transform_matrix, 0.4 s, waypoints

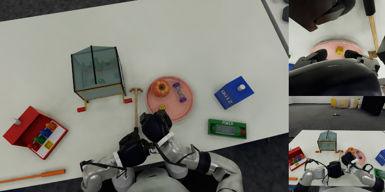R 293 -62 68, 39 -31 -87, 63 77 1, 36, tips -20 61 131, -21 103 125, -47 35 52. L 233 31 60, 53 -10 -84, -17 -98 0, 39, tips 21 60 133, 18 102 131, 49 36 55. Camera 181 6 755, 30 -5 -95, -18 -98 0
right matrix: -0.666 0.634 0.394 0.293 0.552 0.774 -0.310 -0.062 -0.501 0.011 -0.865 0.068; gripper: 0.036; thumb: -0.020 0.061 0.131; index: -0.021 0.103 0.125; middle: -0.047 0.035 0.052
left matrix: 0.829 -0.173 0.532 0.233 -0.144 -0.985 -0.097 0.031 0.540 0.004 -0.841 0.060; gripper: 0.039; thumb: 0.021 0.060 0.133; index: 0.018 0.102 0.131; middle: 0.049 0.036 0.055

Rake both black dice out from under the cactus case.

right matrix: -0.666 0.633 0.395 0.293 0.552 0.774 -0.311 -0.062 -0.502 0.011 -0.865 0.068; gripper: 0.043; thumb: -0.020 0.062 0.131; index: -0.021 0.102 0.125
left matrix: 0.829 -0.176 0.531 0.234 -0.142 -0.984 -0.105 0.031 0.541 0.012 -0.841 0.008; gripper: 0.045; index: 0.018 0.101 0.131
